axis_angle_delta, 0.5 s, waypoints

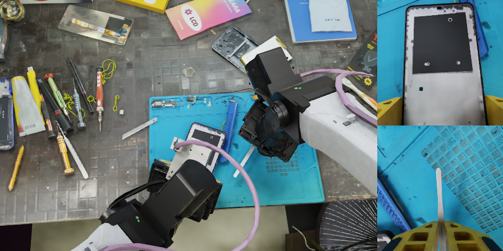R 289 -134 45, 11 6 -99, -61 -78 -12, 6. L 230 2 34, 53 -31 -79, -44 -90 6, 73. Camera 99 15 699, 33 -2 -94, -7 -100 0

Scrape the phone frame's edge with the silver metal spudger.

right position: -2.5 -1.3 -2.4; rotation: -0.46 0.88 0.11 7.1; gripper: 0.0
left position: 0.8 1.9 -1.3; rotation: 0.61 -0.22 0.76 6.1; gripper: 3.2
